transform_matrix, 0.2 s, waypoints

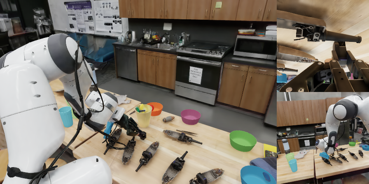R 552 126 41, 38 -60 -71, 85 52 1, 21. Camera -125 -305 676, 76 48 -43, 52 -85 -4
matrix: -0.363 0.852 0.376 0.552 0.607 0.523 -0.598 0.126 -0.707 0.011 -0.708 0.041; gripper: 0.021

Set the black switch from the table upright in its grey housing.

matrix: -0.403 0.839 0.367 0.545 0.583 0.544 -0.604 0.126 -0.706 -0.029 -0.708 0.070; gripper: 0.000
